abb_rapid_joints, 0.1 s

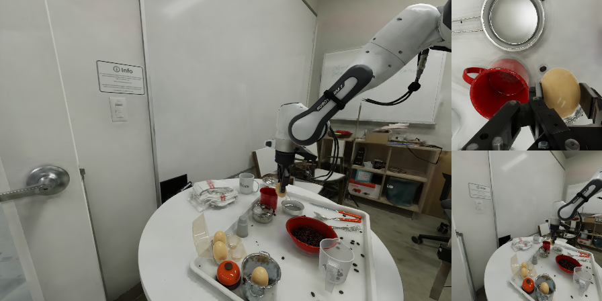R joints -12 49 7 -94 -10 144 -34, 678 -68 142, 2 -1 -100, -56 83 -1, 43. Camera 411 615 480, 62 -74 -25, -76 -64 2
MoveAbsJ [-12.3,49.4,7.3,-93.6,-9.6,144.1,-34.0], vmax, fine, tool0;
g_MoveTo 43.2;

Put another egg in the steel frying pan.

MoveAbsJ [-15.8,47.7,7.1,-96.2,-8.7,143.9,-36.6], vmax, fine, tool0;
g_MoveTo 2.9;
